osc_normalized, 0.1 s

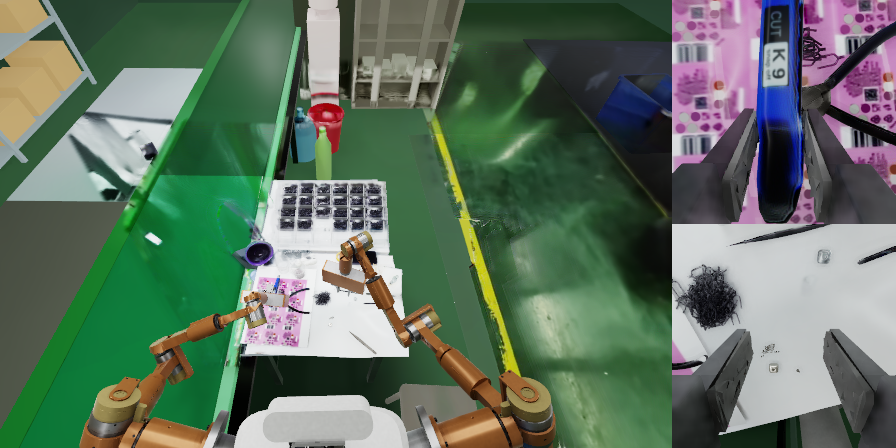R 491 -72 126, 1 0 -100, -38 -92 -1, 33. L 494 206 66, 42 -6 -91, -14 -99 0, 18. Camera -77 -18 1234, 63 -2 -78, -3 -100 1

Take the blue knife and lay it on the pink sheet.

[0.000, 0.000, 0.000, 0.000, 0.000, 0.000, 0.23, 0.018, 0.049, -0.098, -0.006, 0.010, 0.003, 1.00]
